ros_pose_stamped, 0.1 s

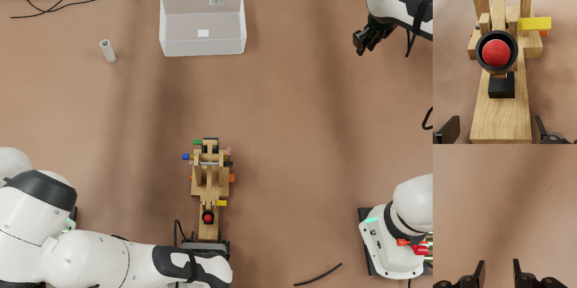R 445 -433 332, 0 0 -100, 44 -90 0, 35. L -24 29 20, 76 -1 -65, -3 -100 -2, 81. Camera -239 -15 1154, 42 1 -91, 0 -100 -1
right_pose: {position: {x: 0.4453, y: -0.4330, z: 0.3319}, orientation: {x: 0.974, y: 0.225, z: 0.000, w: 0.001}}
right_gripper: {position: 0.0351}
left_pose: {position: {x: -0.0239, y: 0.0290, z: 0.0200}, orientation: {x: -0.907, y: 0.016, z: -0.421, w: 0.001}}
left_gripper: {position: 0.0807}

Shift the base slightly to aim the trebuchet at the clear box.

right_pose: {position: {x: 0.4451, y: -0.4329, z: 0.3319}, orientation: {x: 0.974, y: 0.225, z: 0.000, w: 0.001}}
right_gripper: {position: 0.0355}
left_pose: {position: {x: -0.0240, y: 0.0239, z: 0.0199}, orientation: {x: -0.905, y: 0.014, z: -0.425, w: -0.005}}
left_gripper: {position: 0.0802}
